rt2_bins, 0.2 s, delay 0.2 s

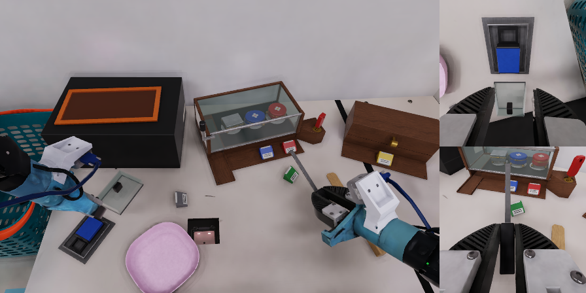R 271 -219 220, 77 40 -50, 46 -89 0, 18. L 283 274 217, 23 -15 -96, 50 86 -2, 50. Camera -15 15 752, 63 -4 -77, -6 -100 0

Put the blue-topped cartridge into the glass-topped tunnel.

0 128 128 128 128 128 128 255 115 139 129 125 122 127 90
